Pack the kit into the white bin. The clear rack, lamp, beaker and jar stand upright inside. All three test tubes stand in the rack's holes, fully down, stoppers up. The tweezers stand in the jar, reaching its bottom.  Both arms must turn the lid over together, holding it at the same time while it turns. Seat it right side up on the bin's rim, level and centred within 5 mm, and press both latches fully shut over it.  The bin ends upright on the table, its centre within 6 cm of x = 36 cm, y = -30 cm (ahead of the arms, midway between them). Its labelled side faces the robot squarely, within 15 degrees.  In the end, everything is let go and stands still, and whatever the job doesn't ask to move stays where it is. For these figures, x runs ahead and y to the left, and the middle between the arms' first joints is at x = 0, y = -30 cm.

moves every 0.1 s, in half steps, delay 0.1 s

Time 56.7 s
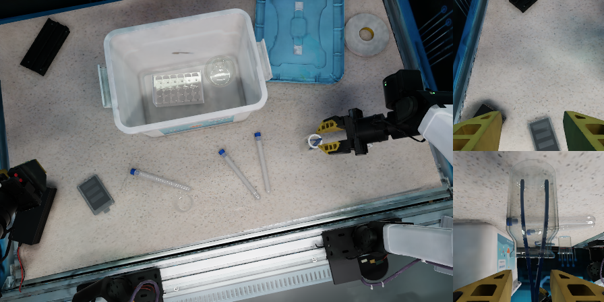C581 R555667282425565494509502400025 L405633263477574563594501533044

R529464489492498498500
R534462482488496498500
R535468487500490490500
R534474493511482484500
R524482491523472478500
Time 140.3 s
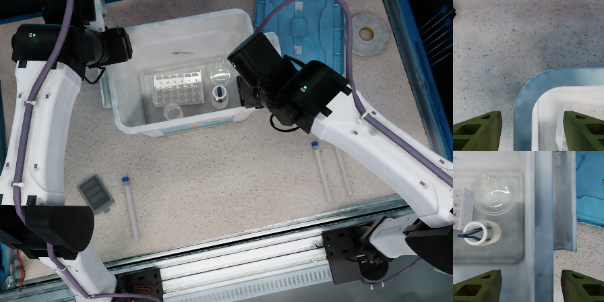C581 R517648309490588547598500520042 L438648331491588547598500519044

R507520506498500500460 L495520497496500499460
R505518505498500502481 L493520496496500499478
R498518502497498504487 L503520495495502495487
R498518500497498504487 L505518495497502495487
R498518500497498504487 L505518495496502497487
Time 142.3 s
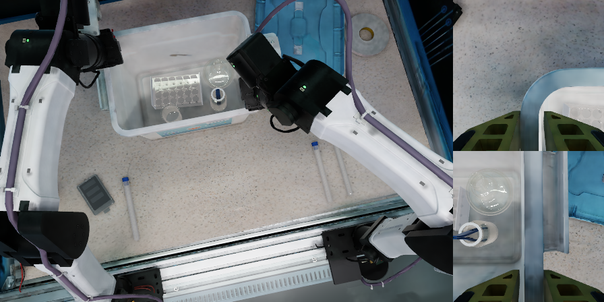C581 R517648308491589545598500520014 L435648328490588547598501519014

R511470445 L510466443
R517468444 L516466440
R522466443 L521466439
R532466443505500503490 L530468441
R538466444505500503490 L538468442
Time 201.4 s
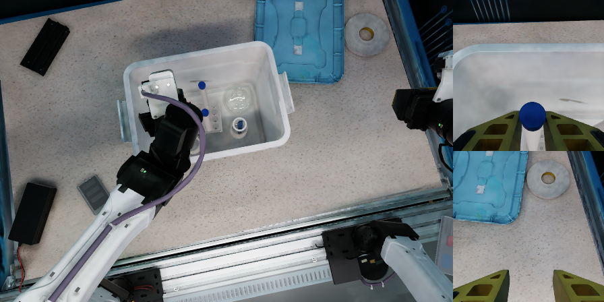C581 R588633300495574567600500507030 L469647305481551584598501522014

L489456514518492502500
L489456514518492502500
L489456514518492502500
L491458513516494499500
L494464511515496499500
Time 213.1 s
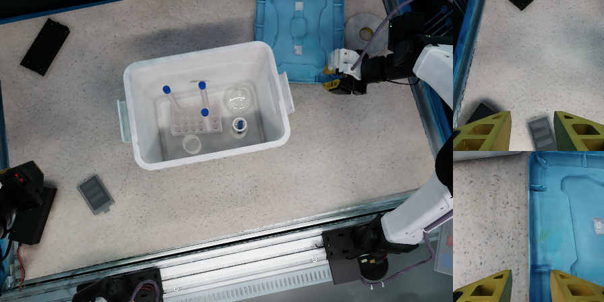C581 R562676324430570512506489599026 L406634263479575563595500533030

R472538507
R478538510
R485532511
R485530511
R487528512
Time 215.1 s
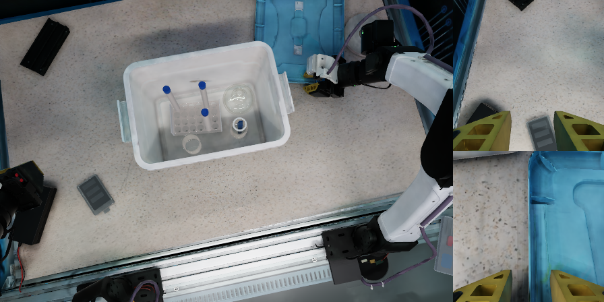C581 R552685325429570511506490599025 L406634263478575563595500533030

hold
hold
hold
hold
R498500498500498500475
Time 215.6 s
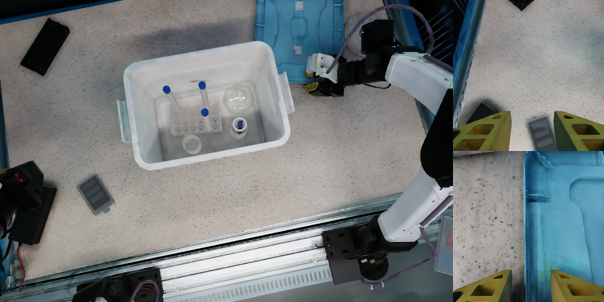C581 R553685326430570512507490599025 L406634263478575563595500533030

R498500498500498500475
R501502496498498500491
R501502496
R501502496
R501502496
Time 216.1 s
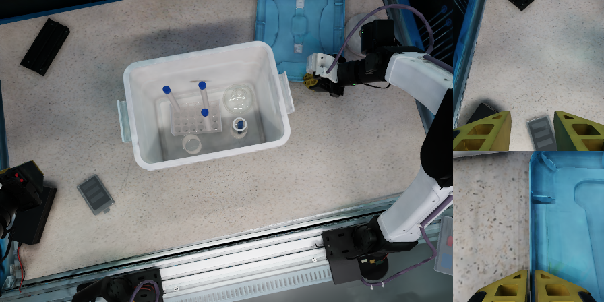C581 R552685326430570512507489599002 L406634263478575563595500533030

R503496496
R503488495
R505482495
R507476495
R508466491
R508458489496500499499
R508446489
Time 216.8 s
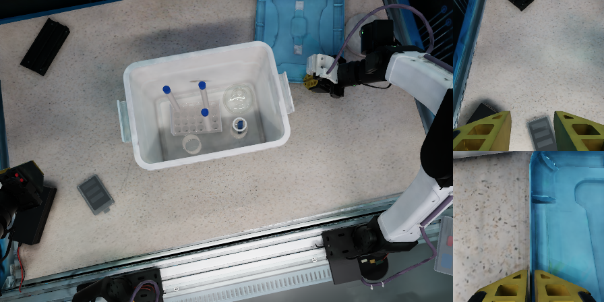C581 R553685325430570510506491599002 L406634263478575563595500533030

R510432490
R511420494
R513408498
R514400513512502500499
R516396524518502502499
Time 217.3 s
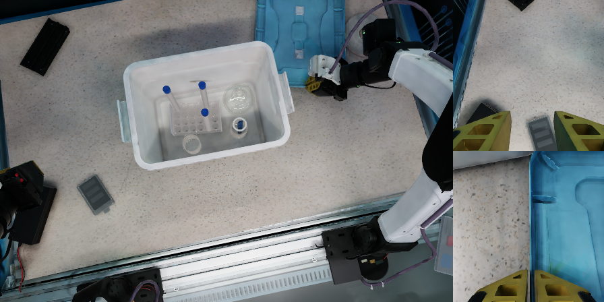C581 R553682321431572505505499600002 L406634263478575563595500533030

R513406527520502502499
R509414528524500505499
R506420530525500505499
R504424531525500505499
R504424531525500505499
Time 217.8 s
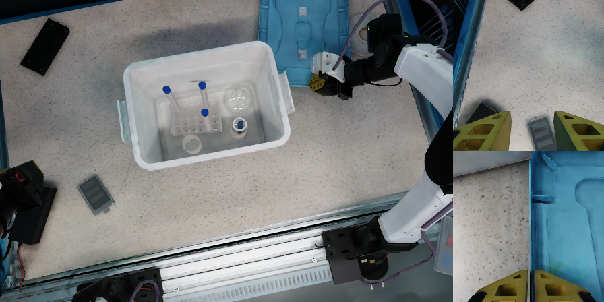C581 R554679320432573503506502600002 L406634263478575563595500533030

R504424531527500506499
R504430531525500505499
R501446525521498506499
R497468516513498505499
R493492505505498505499
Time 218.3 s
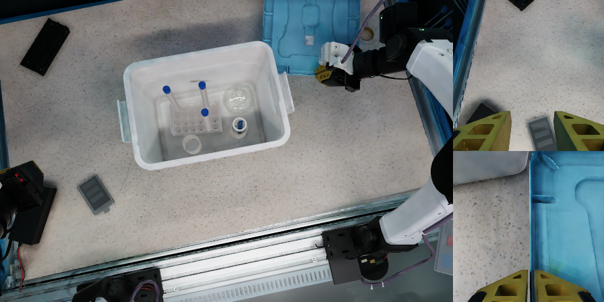C581 R556669325432572511506491599002 L406634263478575563595500533030

R494504499
R494504499
R495506497
R496506497
R496508497
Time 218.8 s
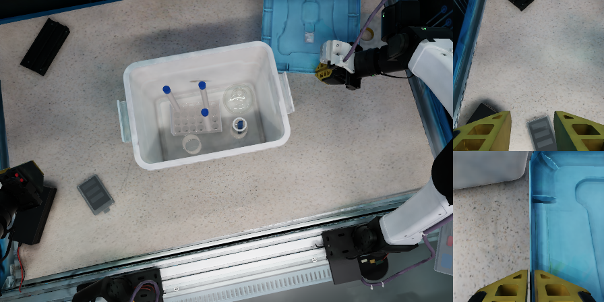C581 R555669325430571511506491599002 L406634263478575563595500533030

R498508498
R498508498
R498508498
R498506498
R500504500
hold
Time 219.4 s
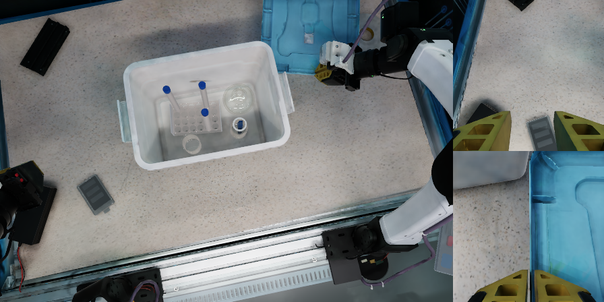C581 R555669324430571511506491599002 L406634263478575563595500533030

hold
R514476501501502504499
R529450500502504509499
R531442500502504509499
R536420495504504511499 L511496508502502488500
R531398488505504513499 L521492517505504476500
R524392482505502513499 L526490522506506471500
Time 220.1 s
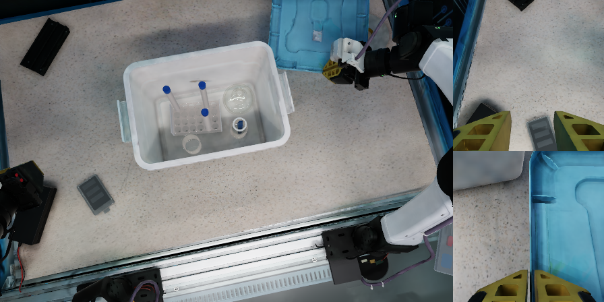C581 R560664324427567513510491599002 L406634264480574564595498532030

R519386477505502513499 L535486528507510465500
R512386472503500513499 L541482527508512461500
R509388465501500515499 L546480526508514459500
R490390461506496511499 L552480523507516455500
R473392462510492510499 L559480522506518452500
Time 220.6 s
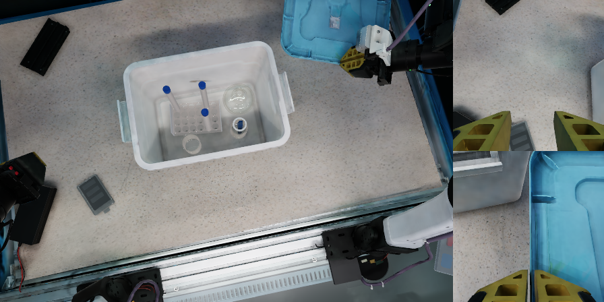C581 R563648322423562517512488599002 L410632268494573569594481528030

R464404464511490508499 L558482518505518454500
R446420463509488506499 L556482517505516454500
R430436455505484505499 L554480517503514454500
R422446450502484502499 L552478517503514454500
R421456445497484504499 L547476518504514452508
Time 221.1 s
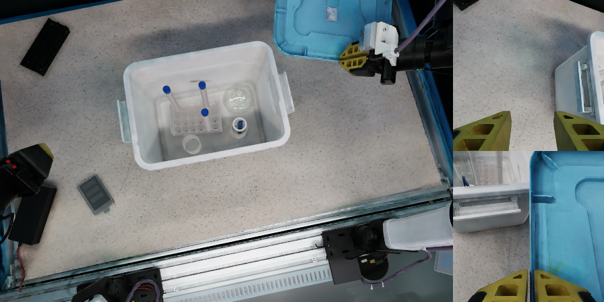C581 R555635316421559516505481598002 L417629272515568572590460519030

R424468444494486501499 L547476518504514452508
R428478444492488500499 L543476519504514452505
R428484443492488500499 L543472521505514454505
R429486447494488499499 L540466522507514455505
R430486451496490497499 L538462526509514457500
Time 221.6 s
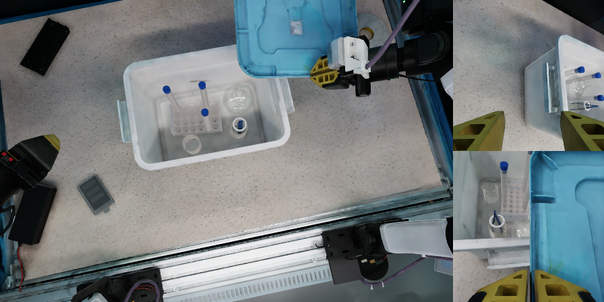C581 R539630305419558504492483598002 L423627275533561572579440514040

R430486455498490498499 L535456530513516458505
R431488457499490496499 L532454531515516458505
R435488460499492496499 L532452531516516460500
R434488462501492494499 L533450529516518460500
R432488462503494495499 L533452529518520463500
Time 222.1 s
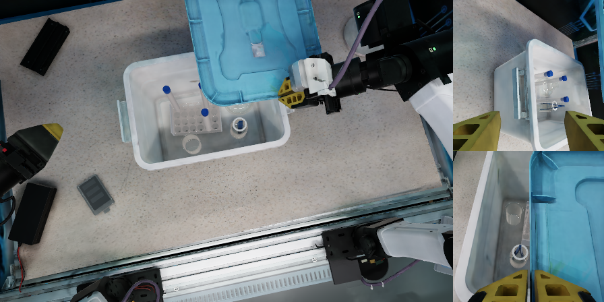C581 R523628294419557492480486597002 L427623279549548573565424506046

R432488464503494495499 L533454527516520462500
R431486466505494497499 L533458527516522462500
R431486468505494497499 L534462525514522462500
R428484471506494499499 L536470524512524462500
R426484471508494500499 L535482519506524460500
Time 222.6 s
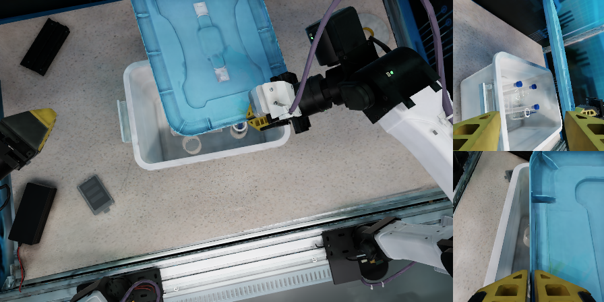C581 R508628282421558481469489594002 L430615284560530574551414494046

R428484475508496500499 L532488515502524462500
R432484482508498502499 L528492512499522463500
R444484495508502502499 L527494509498520469500
R453486503510502502499 L524502505493518474500
R458488506510504500499 L522506504490516478500
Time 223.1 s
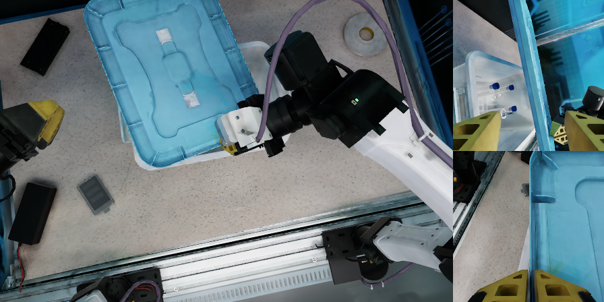C581 R497627272423558473461490591002 L432614287569517571534407489046

R460490508510504500499 L518514502488514479500
R462490509508504500499 L518518500486512481500
R465492513508504500499 L518518500485510483500
R466492516508504500499 L516516499487510485500
R468494516508504500499 L516518499489510485500
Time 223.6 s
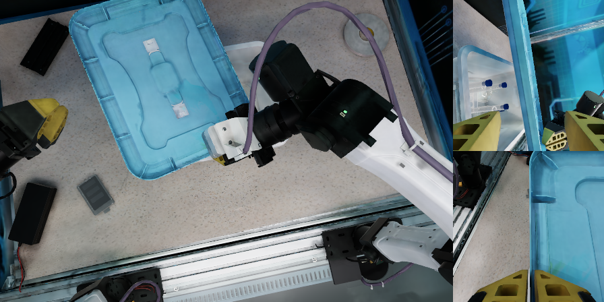C581 R493626267424558471458491590002 L433614287571514569527404492046

R468494516510504500499 L516518501489510485500
R468494516510504502499 L516520501487510485500
R471494521510506502499 L516516501490512488500
R475494523510506502499 L516514499492512490500
R478496526510506502499 L515512499494510491500
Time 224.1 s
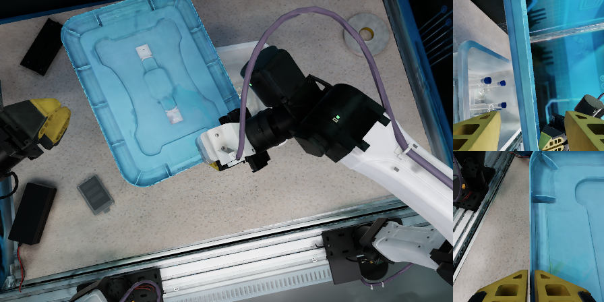C581 R491626265424558470457491590002 L433615287572514568523403495046

R478496526510506500499 L515512499493510493500
R478496526510506500499 L515512499493510493500
R478496526510506500499 L515512499493510493500
R483496523508506502499 L513510498493508493500
R491496516506504501499 L509506498495506495500
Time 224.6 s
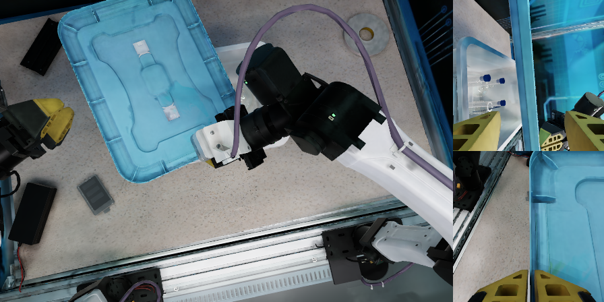C581 R489626267424559472458489590002 L434616287574513566521402496046

R494496509 L505502497
R497498505
hold
hold
L500496502
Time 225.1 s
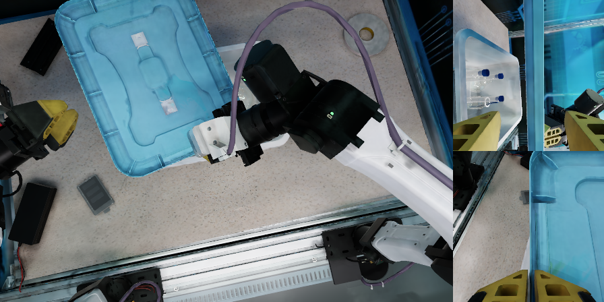C581 R488625269424559474459487590002 L435617287575513564518402498046

L500496502
L500496502
L500494502
L497494504
L498496502
hold
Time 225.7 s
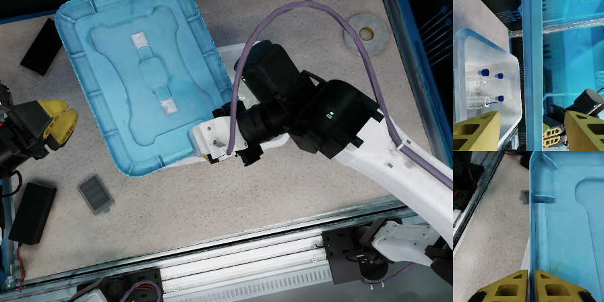C581 R488625269424559474459487590002 L435617287575513564519402498046

hold
hold
L516504513500500498500
L528506524501500496500
L527506526
L521512529501494496500
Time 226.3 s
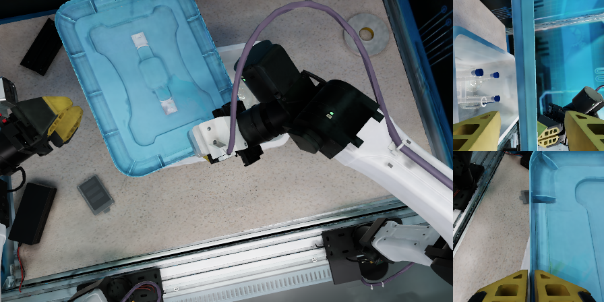C581 R488625269424559474459487590002 L440616288578512561518402496046

L511512529501490496500
L511512529501490496500
L509510526500490498500
L502508521500490498500
L502510519500490498500
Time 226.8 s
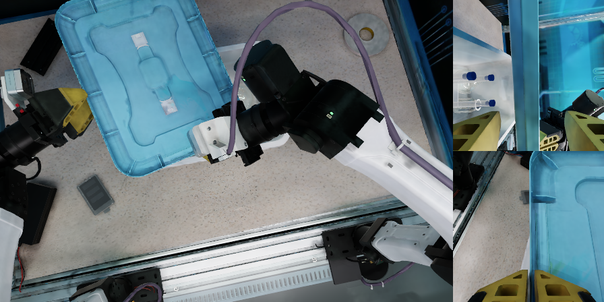C581 R488625269424559474459487590002 L444617292578510561515401496046

L502512519500490498500
L506514520500490498500
L504514519500490498500
L499510516500490498500
L494510511500490500500
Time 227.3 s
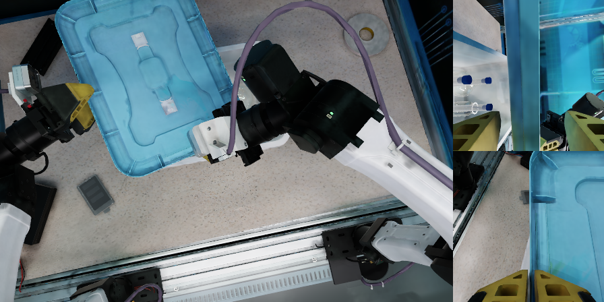C581 R488625269424559474459487590002 L446617294579509561514401496046

L492510509500490500460
L492510509500492500460
L494510507500492500476
R503502495 L495504505502494500483
R503502496 L497502504502496500483
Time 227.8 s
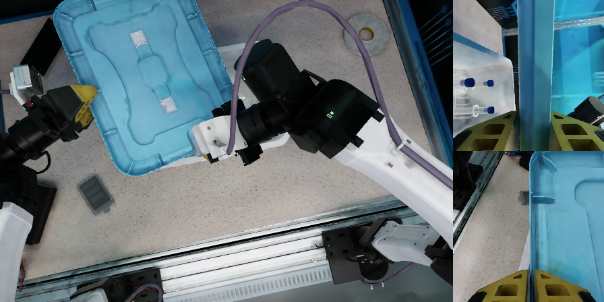C581 R488625269423559475459486590002 L445618294577509563514401497018

R501502496 L497500504502496500483
L497498504
L497498504
L497498504
L497498504
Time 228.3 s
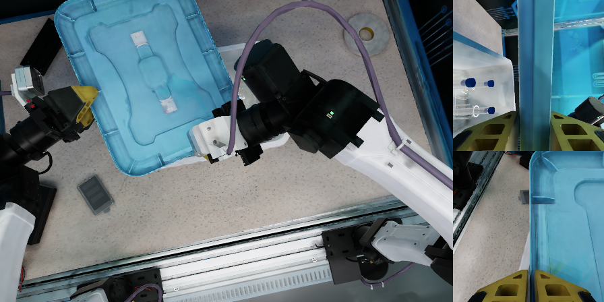C581 R488625269423559475459486590002 L446619294577509563514401497018

L497496504
L497496504
L497496504
L497496504
L497496504
L498496502
L498496502
L498498502
L498496502
R500502502505498503499 L495486503509496504490
R497502505513496509499 L491474502516496509490
R491500514525494517499 L490458500525494515490
R485498522534492523499 L488442498535494519490
R480484529543492531499 L491430492540496522490
R475466534550492537499 L494418489542496523490
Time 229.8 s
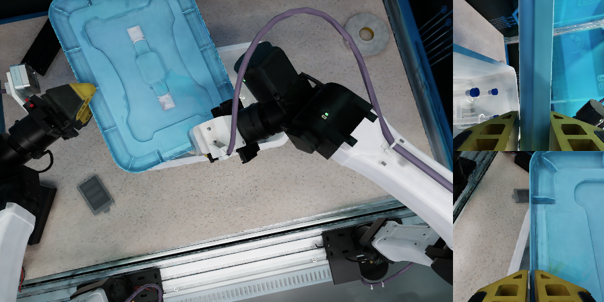C581 R487628272421557478459478589002 L444618296574509567520402491017

R472458537555492540499 L497410485546498526490
R469452541558492544499 L499404485547498528490
R468450545562492547499 L502402482549498530490
R470450545562492547499 L504402480551500533490
R468446545564492548499 L507402477548500534490
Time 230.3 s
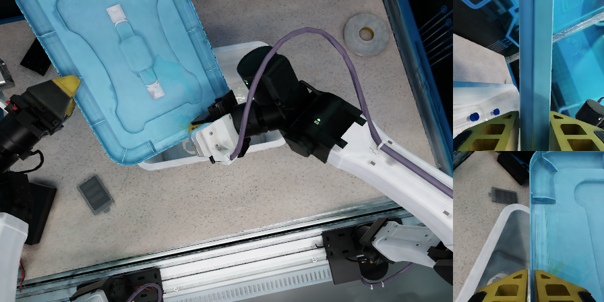C581 R483630277413548487461452579002 L442608296568504573536411472017

R468446547563492550499 L509406475548502534490
R468446547563492550499 L510410471548502536490
R466452546561492549499 L512420472546502536490
R464454548560492547499 L511428474543500537490
R464454548560492547499 L514432472543500537490
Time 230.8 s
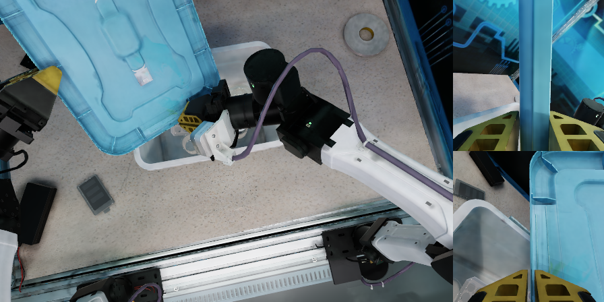C581 R478628284405532495471426561002 L442594294565497576553431451017

R466454546558492546499 L517432469541502537490
R469456543558494546499 L521434468541504539490
R471454541556496546499 L524436464541504539490
R474452538556496544499 L526438462541504539490
R476450536555496542499 L528442461539504539490
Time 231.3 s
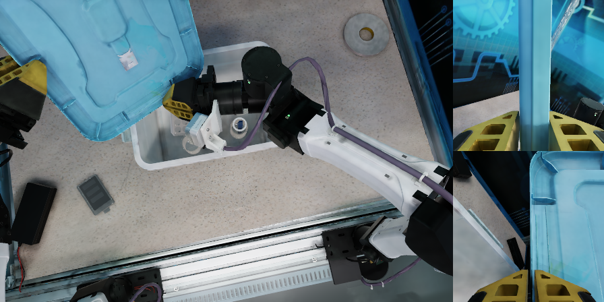C581 R471625292401512497488409539002 L442584292564491576567458439017

R476446538555496542499 L528440461541504539490
R476440538557498542499 L529438459541504539490
R476438536557498542499 L530436455543504541490
R479434534555500540499 L534438452543506541490
R481434533555502540499 L534442452543506541490
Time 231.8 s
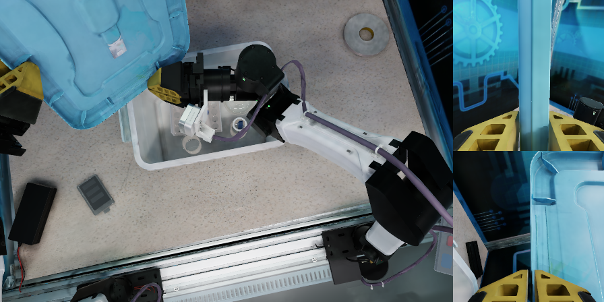C581 R464621298400493495507402517002 L445575288565487575574488434017

R483436531554504537499 L537446450543506541490
R486438530552504537499 L539450449543508541490
R488436528552506535499 L539454447542508543490
R490434529550508535499 L542456445542510543490
R495432525550508535499 L544458444542512543490
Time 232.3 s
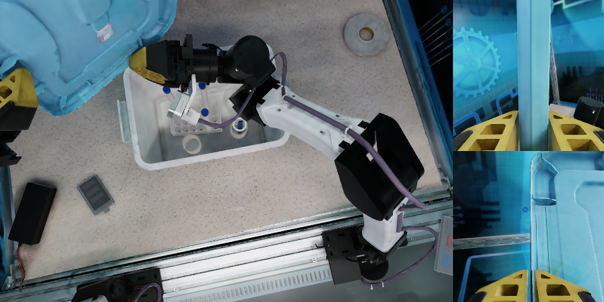C581 R459611304404474491526404493002 L449567282567482572574519436017

R497432524550510535499 L546462442542512543490
R503432523549512532499 L549468441542512543490
R506432522549512532499 L551472439544514544490
R512428519549514532499 L551474439544514544490
R517426518549516532499 L551478439544516544490
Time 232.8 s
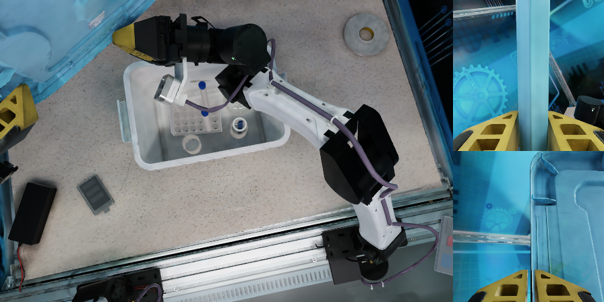C581 R458597307410459484544415469002 L455559275572478566567549444017

R524422513549516532499 L552482437542516543490
R529420510549518532499 L552484437544516544490
R534418505549518530499 L554488437543518541490
R540420502547518530499 L551492439541518539490
R529446506534516521499 L537502457528514532490
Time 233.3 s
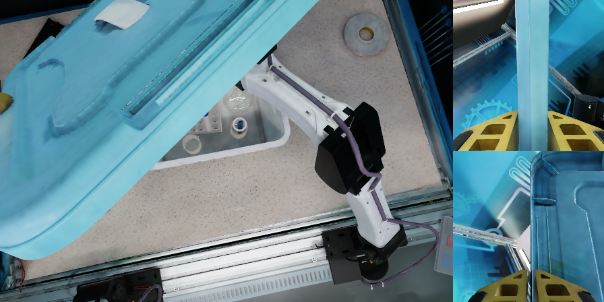C581 R462580306418449475555437446002 L463552265580476555552575459016

R532450502532516521499 L535504458527514530490
R535448501532516521499 L537506459527514528490
R532454502529514518499 L531508466523512525490
R538446495531516519499 L532506462525512526490
R542444492531516519499 L534508462525512526490
